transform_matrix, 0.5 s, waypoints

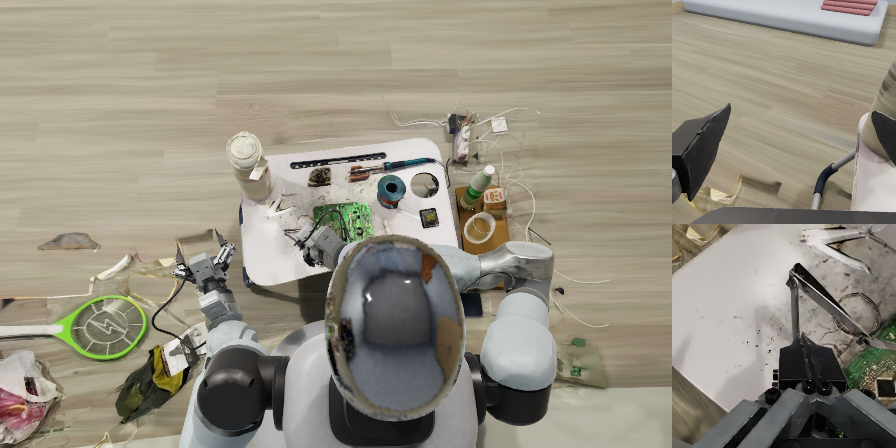R 359 155 311, 41 50 -76, 77 -63 0, 1. L 339 394 438, 88 40 -26, 42 -91 0, 92. Camera -11 53 1513, 33 0 -94, -2 -100 -1
right matrix: 0.485 0.774 0.407 0.359 0.592 -0.633 0.499 0.155 0.644 -0.002 -0.765 0.311; gripper: 0.001
left matrix: 0.236 0.417 0.878 0.339 0.112 -0.909 0.402 0.394 0.965 0.004 -0.261 0.438; gripper: 0.092

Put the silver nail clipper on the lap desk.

right matrix: 0.471 0.785 0.401 0.365 0.605 -0.619 0.500 0.223 0.641 0.007 -0.767 0.281; gripper: 0.000
left matrix: 0.236 0.418 0.877 0.339 0.113 -0.909 0.402 0.394 0.965 0.004 -0.262 0.438
